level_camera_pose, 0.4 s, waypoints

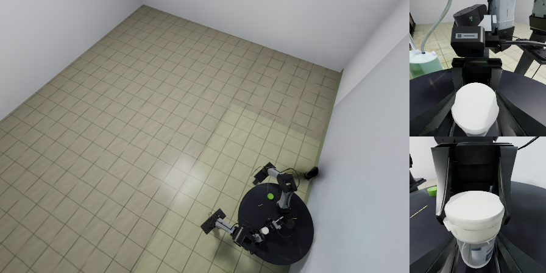R 444 1628 36, 84 13 52, 52 1 -85, 46. L 451 1585 40, -82 27 -51, -53 -2 85, 48. Camera 2056, 0 88 47, 100 0 0
R611907259584513552552501415046 L613896260418527449447498585048

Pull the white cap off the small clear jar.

R609914260585519549548510413035 L613881260414517451453512587037
